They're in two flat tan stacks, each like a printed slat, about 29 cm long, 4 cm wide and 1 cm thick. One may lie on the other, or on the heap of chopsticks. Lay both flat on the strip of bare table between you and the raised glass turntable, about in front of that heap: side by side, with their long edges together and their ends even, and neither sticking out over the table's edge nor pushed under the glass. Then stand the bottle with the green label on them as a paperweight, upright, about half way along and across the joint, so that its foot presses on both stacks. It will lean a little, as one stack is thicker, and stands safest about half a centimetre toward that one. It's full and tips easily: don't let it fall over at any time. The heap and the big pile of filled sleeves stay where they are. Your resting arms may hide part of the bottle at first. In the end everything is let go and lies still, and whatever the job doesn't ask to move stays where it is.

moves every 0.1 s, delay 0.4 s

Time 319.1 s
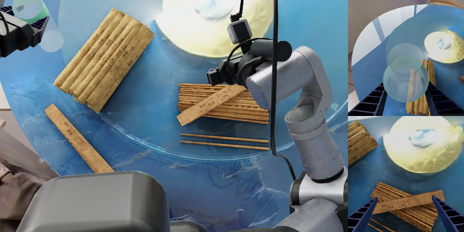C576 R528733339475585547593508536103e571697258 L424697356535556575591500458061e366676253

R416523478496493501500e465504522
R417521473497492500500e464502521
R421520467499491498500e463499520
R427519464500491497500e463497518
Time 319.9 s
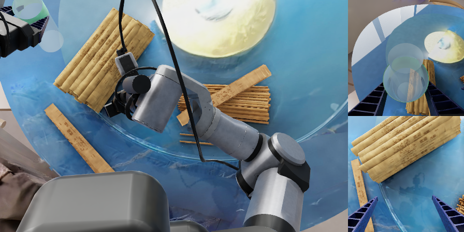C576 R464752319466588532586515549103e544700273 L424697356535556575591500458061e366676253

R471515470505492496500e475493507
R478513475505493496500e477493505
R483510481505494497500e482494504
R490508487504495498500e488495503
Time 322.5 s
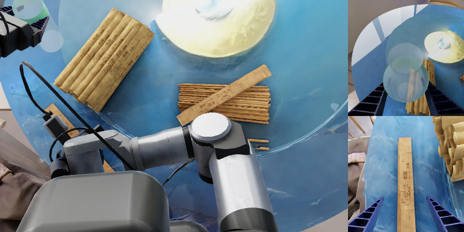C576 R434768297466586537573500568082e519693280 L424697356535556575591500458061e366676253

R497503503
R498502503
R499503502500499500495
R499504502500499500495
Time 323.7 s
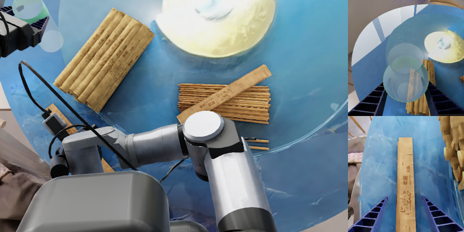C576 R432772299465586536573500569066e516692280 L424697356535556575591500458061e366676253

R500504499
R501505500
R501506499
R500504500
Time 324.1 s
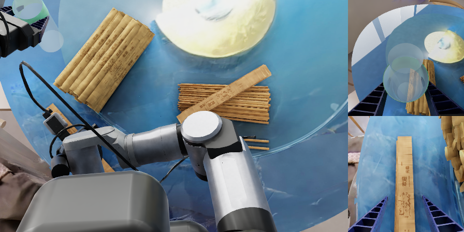C576 R432774299465586536573500569066e515692280 L424697356535556575591500458061e366676253

R500504500
R500505500
R501505499
R500504499e498497502
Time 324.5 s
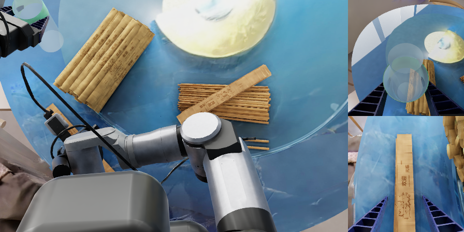C576 R432775299465586536573500569066e515693280 L424697356535556575591500458061e366676253

R500505500e498497502
R500504501
R501504500
R500500500
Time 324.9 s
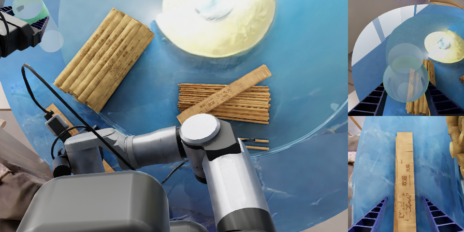C576 R432777299465587536573500569066e515693279 L424697356535556575591500458061e366676253

R500500500
hold
hold
hold
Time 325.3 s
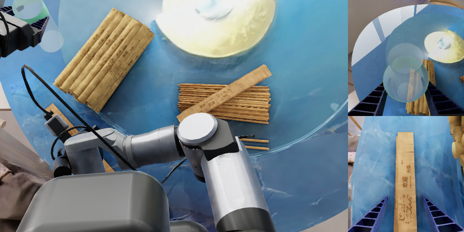C576 R431778300465586537572500569066e514692280 L424697356535556575591500458061e366676253

hold
R501499500
R501499500500500500460
R500500500500500501460
R500500501500500501474
R500500500500500500487
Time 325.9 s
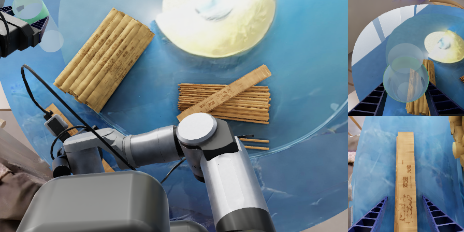C576 R431778299465586536573500569066e514692280 L424697356535556575591500458061e366676253

R500500500500500500487
R500500500500500500487
R502485497
R504471494
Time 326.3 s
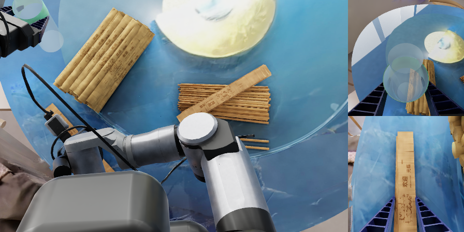C576 R431777300465586536572500569038e515692280 L424697356535556575591500458061e366676253

R507460491
R512457486
R521460489501505501490
R529463493501510501490
R536467497500513500490
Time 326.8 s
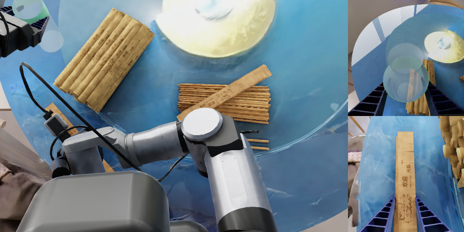C576 R434768297466587536573500568038e518689283 L424697356535556575591500458061e366676253

R539469499500515501490
R542469501500516501490
R543470499500516500490e521482508
R542470500500517501490e519476509
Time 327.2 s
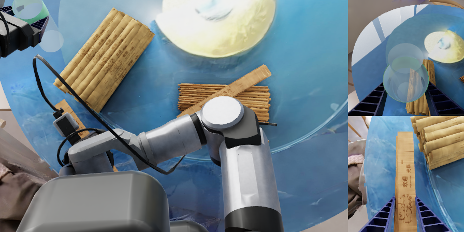C576 R447753295471587541582500557038e526684287 L424697356535556575591500458061e366676253

R542469502501516500490
R540470502501515500490
R538472501501515501490e520474505
R530478501500512501490e516470506
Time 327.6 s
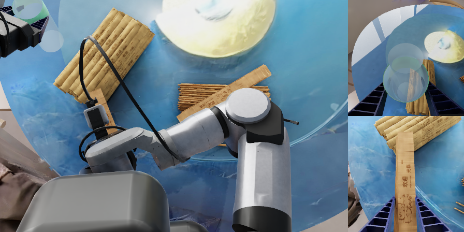C576 R466741295483587547594501534038e535679289 L424697356535556575591500458061e366676253

R521483503501507500490
R509491502501503500490
R502497501e500493502
Re499494502
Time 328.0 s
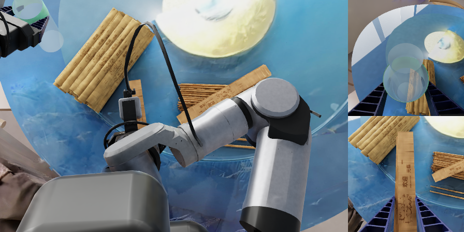C576 R482730296494587549599500512038e543671291 L424697356535556575591500458061e366676253

hold
hold
hold
R501501499500501500490e500500500
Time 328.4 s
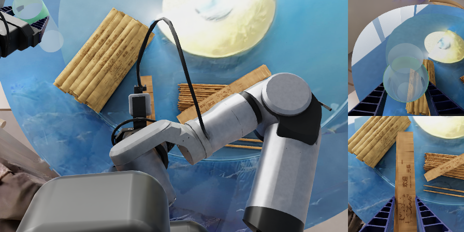C576 R484728297495586550600500510038e545666292 L424697356535556575591500458061e366676253

R504504498499504501490e501501500
R508509497498507501490e503502499
R513513494497511501490e505504498
R517517492497514501490e506505497
R521520491497516501490e509506496
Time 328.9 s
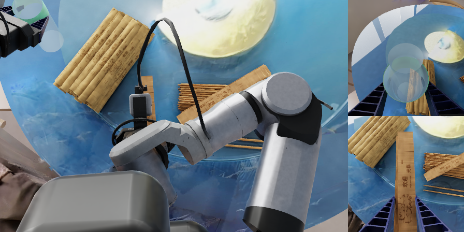C576 R485728297495586550600501507038e545666292 L424697356535556575591500458061e366676253

R525522488496519501490e511506495
R527524485496521501490e512506494
R529525483496522501490e512507494
R532526480496523500490e513507493
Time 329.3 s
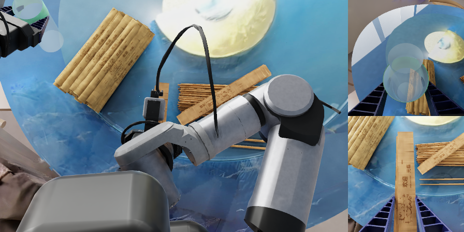C576 R492735294504589546599503487038e548668291 L424697356535556575591500458061e366676253

R534525478497525500490e513508492
R534524476498526499490e513508492
R535523474498525498490e512507492
R535522473498525498490e513506491
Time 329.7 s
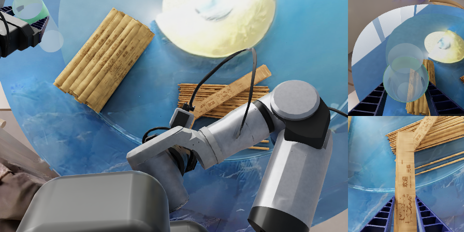C576 R504745287517591538588503453038e553671288 L424697356535556575591500458061e366676253

R535520472499525497490e514506490
R533517471500524497490e512506491
R532515471500523496490e512505491
R530512472500521496490e511504491
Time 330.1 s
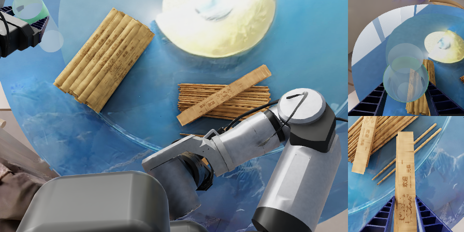C576 R519755277531592526563501423038e558673285 L424697356535556575591500458061e366676253

R527510474501519496490e511503492
R524508477501516496490e509503492
R521507479500513497490e508502493
R517505483501511497490e507501494
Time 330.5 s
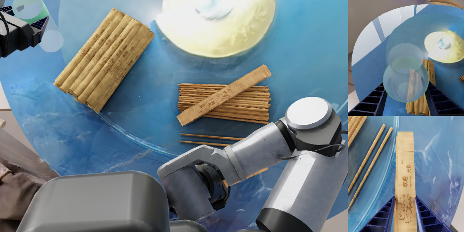C576 R533761266542590514532499405038e563675281 L424697356535556575591500458061e366676253

R512503487501508497490e504502496
R507501492500504499490e502501498
R503501497e501500499
hold
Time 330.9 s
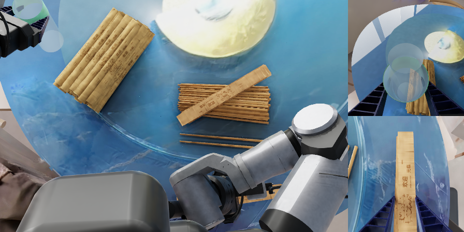C576 R542764258549587506511500401038e567676279 L424697356535556575591500458061e366676253

hold
hold
hold
R499506501
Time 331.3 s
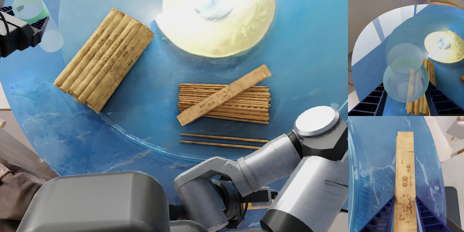C576 R544764256550587504508500400038e568677278 L424697356535556575591500458061e366676253

R499511501
R499513499
R500513499
R500514499
R500514499
R500512499
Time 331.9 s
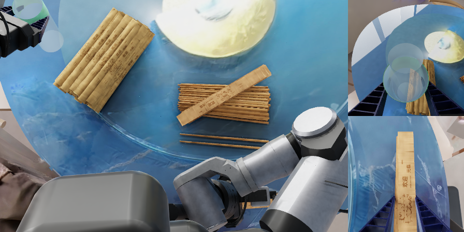C576 R543767257550587504508500400038e567678278 L424697356535556575591500458061e366676253

R500511499
R499511499
R500511499
R500507500500500500518
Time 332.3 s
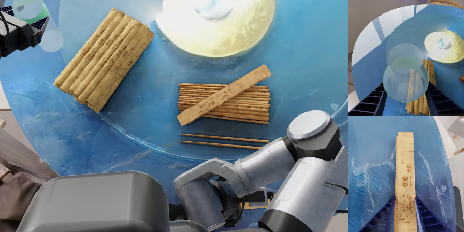C576 R543773257550587504508500400038e566681277 L424697356535556575591500458061e366676253

R500502499500500499518
R499501499500500500512
hold
hold
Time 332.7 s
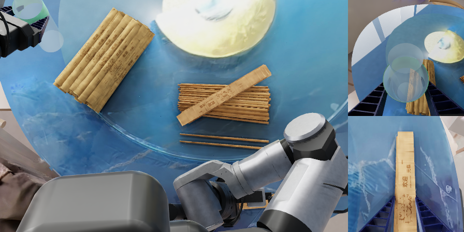C576 R543777257550587504507500400043e565683276 L424697356535556575591500458061e366676253

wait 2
R500487503500499500510
R500474506500499500510
R497470523500496500506
R495470535500494500500
R495470543502493501500
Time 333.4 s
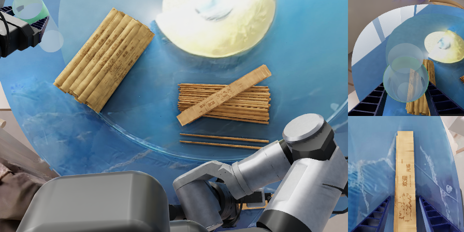C576 R544775256550586504508500400060e565681277 L424697356535556575591500458061e366676253

R495471544502493501500
R495471544501493500500
R495471545501493500500e496462511
R495472544502494501500e496462509
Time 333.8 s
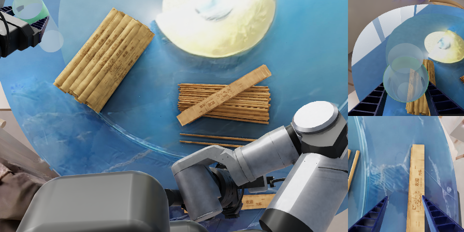C576 R542763268550586507516499401065e566671281 L424697356535556575591500458061e366676253

R497472542502494500500
R497479531501496500500
R497485524501497501500
R498493512
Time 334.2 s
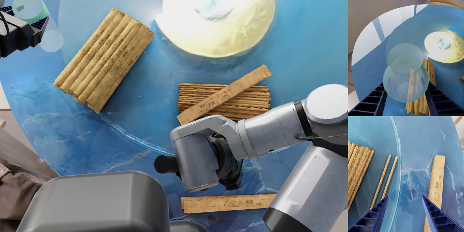C576 R540751285549586513526499404065e566658284 L424697356535556575591500458061e366676253

R499497504e497494502
R499500500e496495502
hold
hold
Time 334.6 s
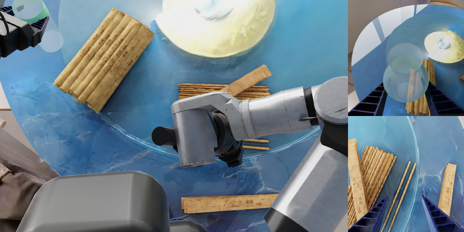C576 R539744295548586516531500405065e566651285 L424697356535556575591500458061e366676253

hold
hold
hold
R498501505e497501502
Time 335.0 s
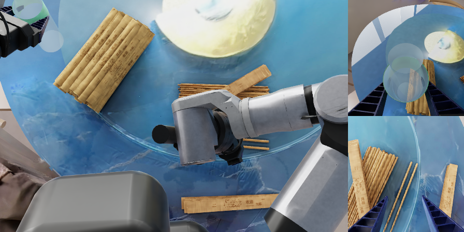C576 R539744295548587516531500405065e565650285 L424697356535556575591500458061e366676253

R496505517500497500500e495502503
R493509533500494501500e492505505
R493512546500493501500e490506506
R495512553500492500500e488508507
R498510554501491500500e488508507
R500508550502492500500e489507505
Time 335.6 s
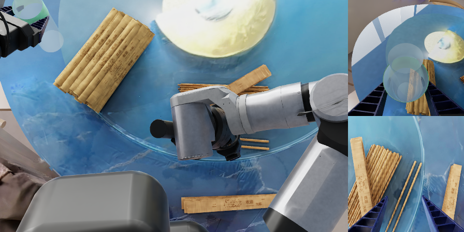C576 R537746302546587518536499407065e563651286 L424697356535556575591500458061e366676253

R502506540501494499500e491506505
R502503525501497499500e493505503
R502501510e498502501
hold
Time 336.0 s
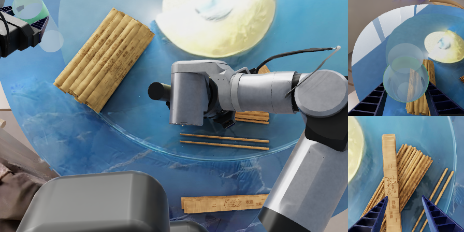C576 R534751323543587524549500413065e559653289 L424697356535556575591500458061e366676253

hold
hold
hold
R501502500500500500493
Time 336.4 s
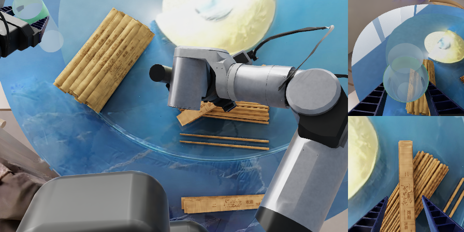C576 R534751329543586526551500414065e557655289 L424697356535556575591500458061e366676253

R501504499500500500493
R501505499
R501505499
R502505499
R502504499
R501504499
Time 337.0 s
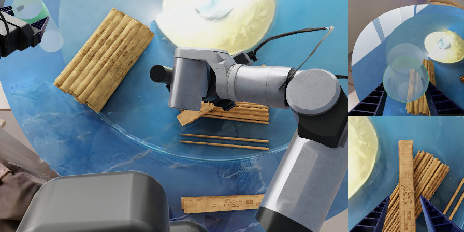C576 R535753329543586526551500414059e557655289 L424697356535556575591500458061e366676253

R501504499
R501505499
R501505499
R501505499
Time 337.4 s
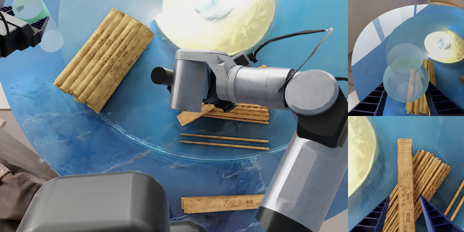C576 R535754329543586526551500414059e557656289 L424697356535556575591500458061e366676253

R501505500
R501505500
R501505499
R501505499
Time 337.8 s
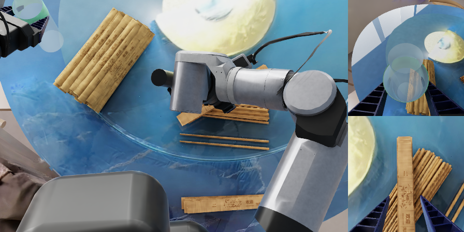C576 R535756329543586526551500414059e557657289 L424697356535556575591500458061e366676253

R501503500
R501503500
R500504500
R500505499
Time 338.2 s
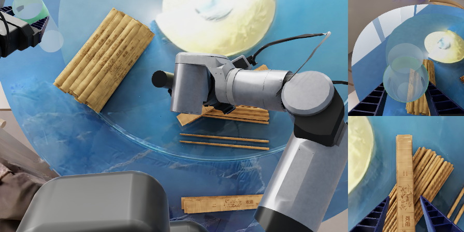C576 R535758329543586526551500414059e557658289 L424697356535556575591500458061e366676253

R501505500
R501505500
R501505500
R501504499
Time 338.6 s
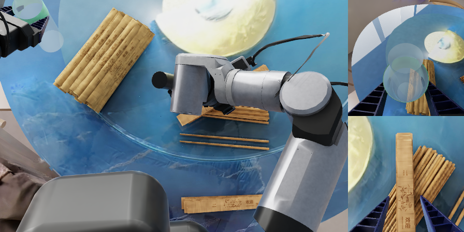C576 R535760329543586526551500414059e556659289 L424697356535556575591500458061e366676253

R501504499
R500504500
R500503500
hold
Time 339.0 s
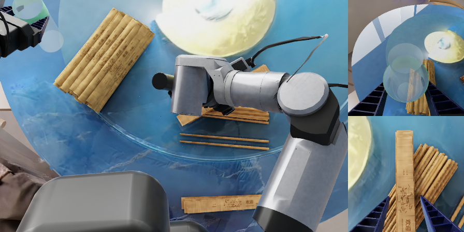C576 R535761329543586526551500414059e556660289 L424697356535556575591500458061e366676253

R500500500
hold
hold
hold
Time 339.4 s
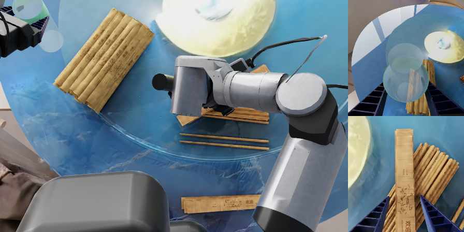C576 R535762329543586526551500414059e555661289 L424697356535556575591500458061e366676253

hold
R500499500
R500499500500500500466
R500499500500500500466
R500499500500500500480
R500499500500500500488
R500499501500500500488
R500499501500500500488
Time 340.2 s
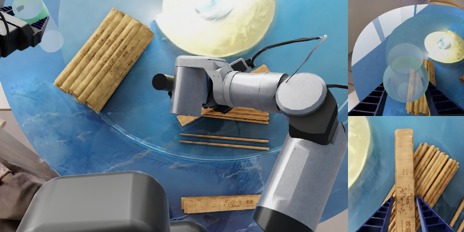C576 R535762329543586526551500414037e556661289 L424697356535556575591500458061e366676253

R501488499
R501478496
R500473486501503500490
R500473475500506500490
R501476471500506500490
R501478472500506500490
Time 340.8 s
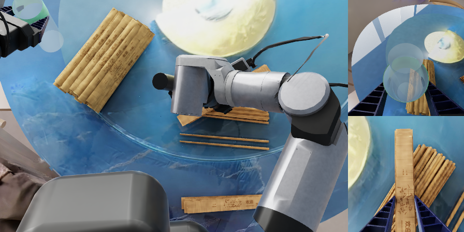C576 R536758328543586526551500414037e557658289 L424697356535556575591500458061e366676253

R500484476499504500490
R499488484500503501490
R500494492
R500497499
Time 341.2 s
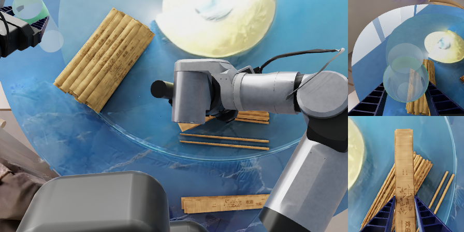C576 R537748316546586521542500409037e561652287 L424697356535556575591500458061e366676253

hold
hold
hold
hold
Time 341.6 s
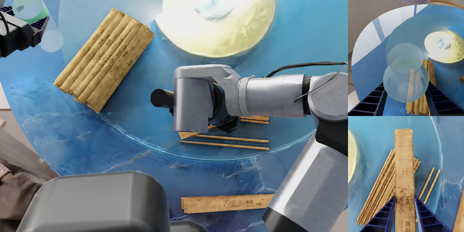C576 R537745312546587520539500408037e563650286 L424697356535556575591500458061e366676253

R501502497e500502500
R502508488500502499490e500506500
R504517476500506499490e500512500
R504524464499507499490e500516499
R505526456499508499490e501519498
R505526450499509499490e501522497
R504524446499510499490e501523496
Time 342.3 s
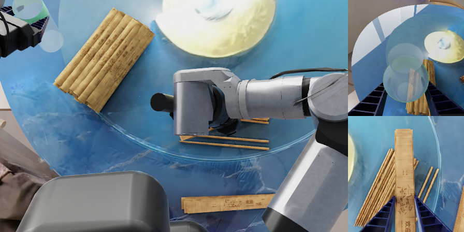C576 R538748308547586519535501406037e564653286 L424697356535556575591500458061e366676253

R503521446498509500490e502522495
R502518450498508501490e502520495
R501513457499508501490e502517495
R500509466499506501490e501514496
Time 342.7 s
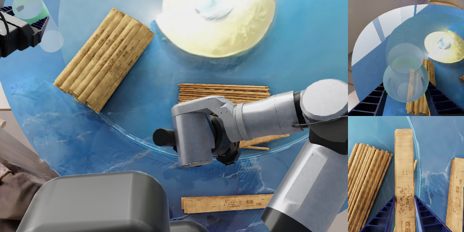C576 R541758289550586512520501402037e564660285 L424697356535556575591500458061e366676253

R499505479499503501490e500509497
R500502491e499504499
R500501497
hold
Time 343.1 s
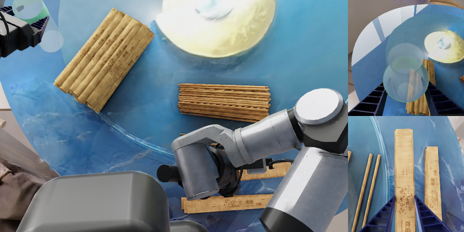C576 R542763271550586505508501400037e565667283 L424697356535556575591500458061e366676253

hold
hold
R499507499
R498512499
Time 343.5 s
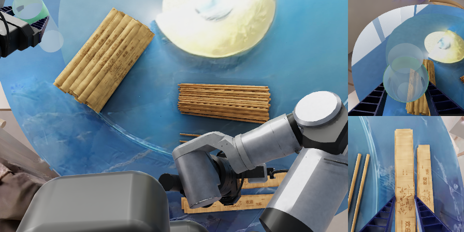C576 R542764269550587504507500400037e565669283 L424697356535556575591500458061e366676253

R499514499
R499514499
R500514498
R500514498e500515494
R500513499e501515493
R499512499
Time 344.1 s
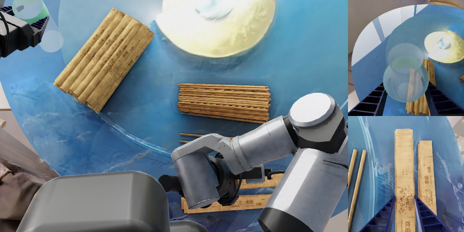C576 R541769269550587504507500400037e564672282 L424697356535556575591500458061e366676253

R499512500
R500512500
R501507499500501499514
R500502499500501500507e501505497
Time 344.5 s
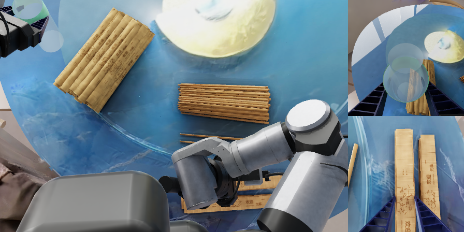C576 R541774269550587504507500400037e564676281 L424697356535556575591500458061e366676253

Re502503497
hold
hold
hold
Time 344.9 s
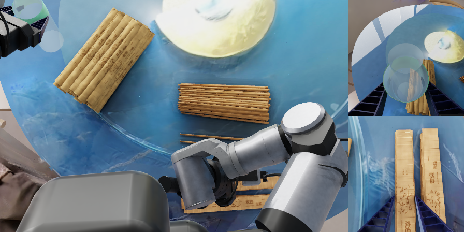C576 R541777269550587504507500400046e563678280 L424697356535556575591500458061e366676253

hold
R500492500
R500483500
R500485496500500500530
R500491491500500500530
R500495490500500500517
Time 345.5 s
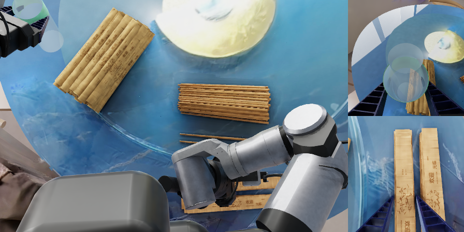C576 R541776268550587503507500400044e564678280 L424697356535556575591500458061e366676253

R501498488500500500531
R502500486500500500529
R501501489499499500516
R500506495
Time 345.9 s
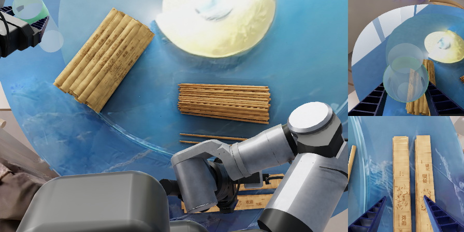C576 R541771266550587504507500400073e565677280 L424697356535556575591500458061e366676253

R500510499
R500513499
R500515499
R500511499
